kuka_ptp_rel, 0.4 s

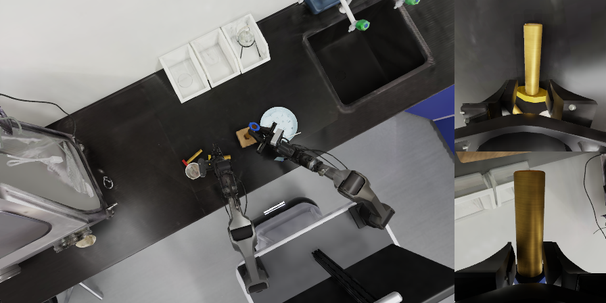R joints 27 141 -93 -7 -42 23, 587 16 141, 85 52 1, -50 81 30, 26. L joints -11 144 -125 7 62 -86, 549 226 34, 28 7 -96, -92 31 -25, 37. Camera 461 208 1237, 8 -4 -100, -45 -89 0

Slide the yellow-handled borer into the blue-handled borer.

R: PTP_REL {A1 1.81, A2 1.22, A3 -0.15, A4 3.09, A5 -0.77, A6 -10.44}
R: GRIP(0.0)
L: PTP_REL {A1 0.09, A2 1.50, A3 -0.26, A4 0.02, A5 -1.15, A6 -0.03}
L: GRIP(36.4)
